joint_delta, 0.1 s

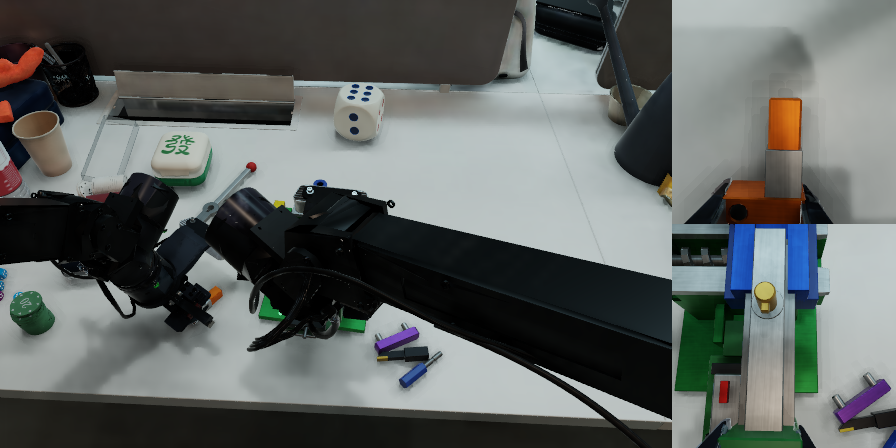R joints 57 106 87 -49 33 55, 318 -3 135, 60 -5 -80, -9 -100 -1, 34. L joints -15 100 58 -29 4 18, 351 197 15, 26 -17 -95, -54 -84 0, 36. Camera -32 -36 616, 68 5 -73, 7 -100 0

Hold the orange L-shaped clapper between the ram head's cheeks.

R470520528511484465466 L500500500500500500464
